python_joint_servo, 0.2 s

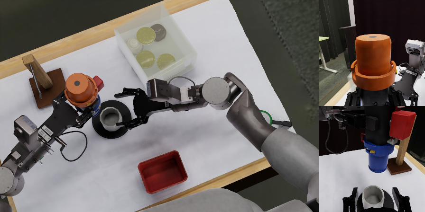R joints 5 23 -26 -76 8 -9 50, 397 -8 115, 28 90 -32, 95 -30 0, 69. L joints -14 44 48 -85 -42 -24 -34, 429 57 231, 42 -91 0, -91 -42 0, 48. Camera 97 9 1214, 24 -10 -97, -39 -92 0
right.servo_j([0.089, 0.407, -0.452, -1.325, 0.136, -0.152, 0.867])
right.gripper.move(0.069)
left.servo_j([-0.237, 0.772, 0.831, -1.487, -0.734, -0.415, -0.587])
left.gripper.move(0.048)

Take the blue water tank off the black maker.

right.servo_j([0.096, 0.416, -0.445, -1.358, 0.148, -0.128, 0.881])
right.gripper.move(0.070)
left.servo_j([-0.237, 0.772, 0.831, -1.487, -0.734, -0.417, -0.588])
left.gripper.move(0.034)
